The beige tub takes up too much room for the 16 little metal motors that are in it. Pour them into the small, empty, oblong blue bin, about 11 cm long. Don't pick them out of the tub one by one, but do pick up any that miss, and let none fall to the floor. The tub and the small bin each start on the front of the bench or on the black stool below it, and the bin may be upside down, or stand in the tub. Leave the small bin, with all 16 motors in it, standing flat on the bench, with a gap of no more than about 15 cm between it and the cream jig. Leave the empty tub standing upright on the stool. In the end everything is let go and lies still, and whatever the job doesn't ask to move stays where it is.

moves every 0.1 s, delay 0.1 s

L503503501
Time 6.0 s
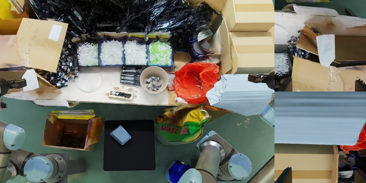C573 R635746346498588548400500497087 L368747337497588547400499496087

L511510505499499497500
L524520510497498494500
L537532514494496492500
L549542515492495490500
L559551513491493489500
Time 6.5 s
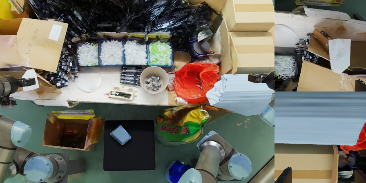C573 R635746346498588548400500497087 L380757341503591541401507492087

L566558508489492488500
L571563501487491489500
L572566492486491490500
L572568483485490491500
L568568475484489493500
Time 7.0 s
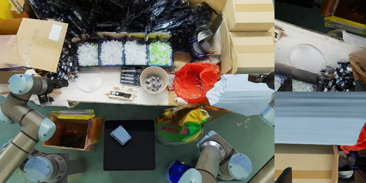C573 R635746346498588548400500497087 L412786339514596523405520475087

L562566468483488495500
L555563463484489497500
L547557460485489499500
L538551459487490501500
L529543462488491502500
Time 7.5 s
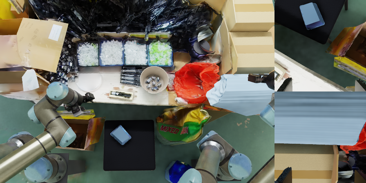C573 R635746346498588548400500497087 L436814321515599501413514453087

L521535467491493502500
L515525475493494501500
L508515484496496501500
L503506493
L501501498
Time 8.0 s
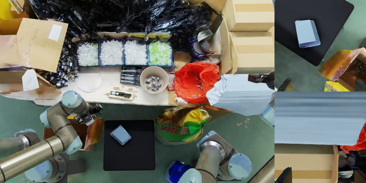C573 R635746346498588548400500497087 L442825311513599492417507445087

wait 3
L503502500
L511509502499499499500
L522519503497498498500
L531530503496496497500
L538539502495495497500
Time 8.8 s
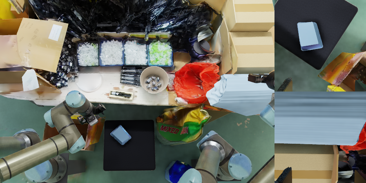C573 R635746346498588548400500497087 L448831311515598489418506443087

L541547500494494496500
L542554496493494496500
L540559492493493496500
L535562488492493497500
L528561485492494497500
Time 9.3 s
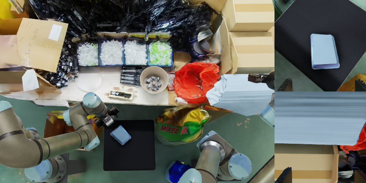C573 R635746346498588548400500497087 L466856308522596481425504434087

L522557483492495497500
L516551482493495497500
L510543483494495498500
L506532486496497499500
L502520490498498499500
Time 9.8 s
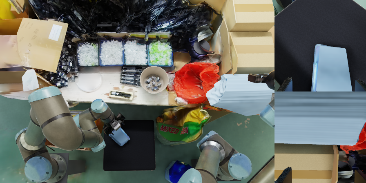C573 R635746346498588548400500497087 L473878300527592473430500428087

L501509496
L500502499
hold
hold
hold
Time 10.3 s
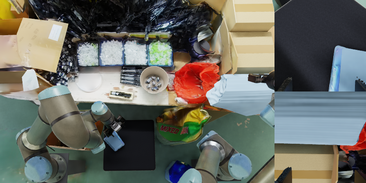C573 R635746346498588548400500497087 L473880299528592472431500428087

L490498488500502500500
L471494468500506500500
L464491460500508500500
L477494475500505500500
L494498493
hold
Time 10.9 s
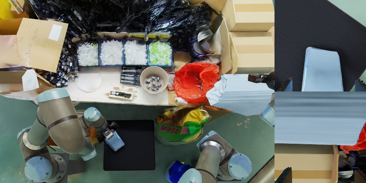C573 R635746346498588548400500497087 L463878289526592470426499433087

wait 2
L501505498
L503510497
L503514495
L503514495
L503514495
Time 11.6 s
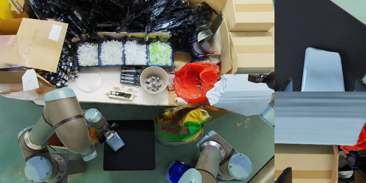C573 R635746346498588548400500497087 L464882287526592470426499433087

L504514496
L504514496
L504514495
L504514495
L504514495
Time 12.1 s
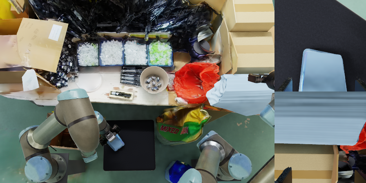C573 R635746346498588548400500497087 L466888285526592470426499433087

L504514496
L504514496
L502509497500500500460
L501504499500500500460
L500500500500500500460
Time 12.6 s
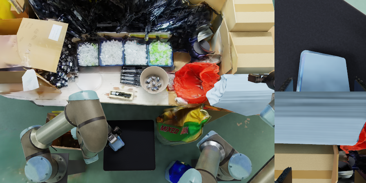C573 R635746346498588548400500497087 L467893284526592470426500433070

L500500500500500500460
L499500500500500500460
L499500500500500500460
L500489500
L500477501
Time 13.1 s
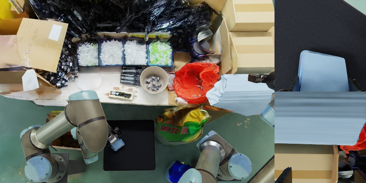C573 R635746346498588548400500497087 L467892284526592470426499433070

L507460511505503500490
L513452521511506500490
L520448531516509500490
L522450534518509500490
L524450536519510500490
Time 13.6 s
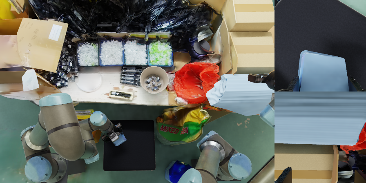C573 R635746346498588548400500497087 L473872293524596484420510441070

L524450536519510500490
L524450536519511501490
L525450536519511501490
L525450536519511500490
L524450536519510500490
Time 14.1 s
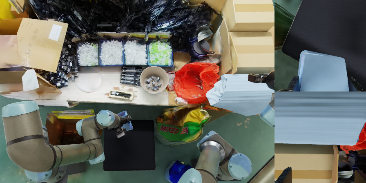C573 R635746346498588548400500497087 L485849310523597510412525461070

L519460529515508500490
L516468522512506500490
L508484511506503500490
L504492505503502500490
hold
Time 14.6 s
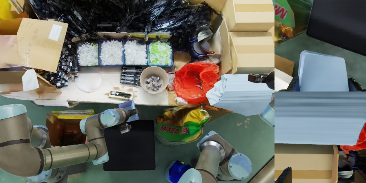C573 R635746346498588548400500497087 L491837319525594524409531473070

hold
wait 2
L502499501
L506497504503503499490
L511495508507507498490
L516493513511511496490
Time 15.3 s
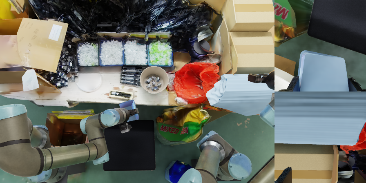C573 R635746346498588548400500497087 L493836320528593526409534478070

L519490515514514496490
L522487518517516496490
L524483519520517496490
L524480520522517496490
L522476520524517497490
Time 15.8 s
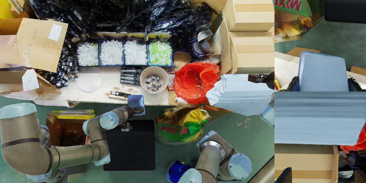C573 R635746346498588548400500497087 L503829328543580541410543511070

L519473520526516498490
L516471519527515498490
L512470517528513499490
L508470515527511500490
L503470513526508500490
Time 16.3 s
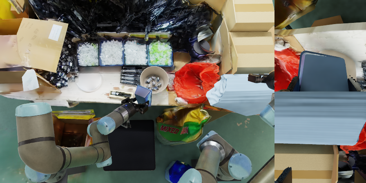C573 R635746346498588548400500497087 L511815337558556559419533548070

L500472511525506501490
L496475509523505501490
L494478507520503502490
L492481506517502502490
L493485504514500502490
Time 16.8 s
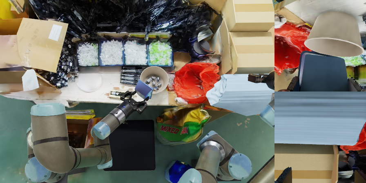C573 R635746346498588548400500497087 L509802341563533571423514562070

L494490502510500501490
L496495501506500501490
L498498500
hold
hold
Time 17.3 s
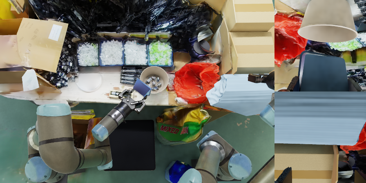C573 R635746346498588548400500497087 L508799342562526574423507563070

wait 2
R497501502499498501500
R487503508497494504500
R472506516494488508500
R456510522490482513500
R442513526487477516500
R428516528484473519500
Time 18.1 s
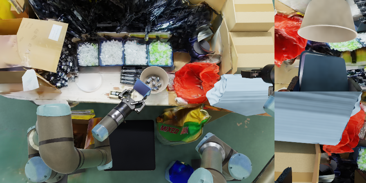C573 R621749353476590536404483477087 L508799342562526574423507563070

R415519526482471521500
R404522522479469522500
R396524516476469522500
R390526509475470520500
R388529500474473519500
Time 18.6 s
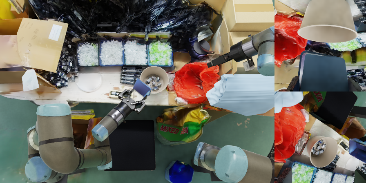C573 R577759364439578485436441451087 L508799342562526574423507563070

R388532491474475516500
R393533484474477514500
R400533478476480510500
R413532475478484508500
R428529474482488505500
